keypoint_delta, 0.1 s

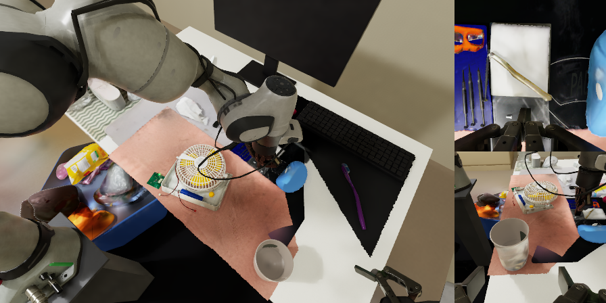R 238 540 5, -62 57 53, 65 0 76, 88. L 113 701 370, 0 100 -2, 74 -2 -67, 3. Camera 715, 0 86 52, 100 0 0

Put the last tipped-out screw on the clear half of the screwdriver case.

R500500500 L503501502496500507502499501
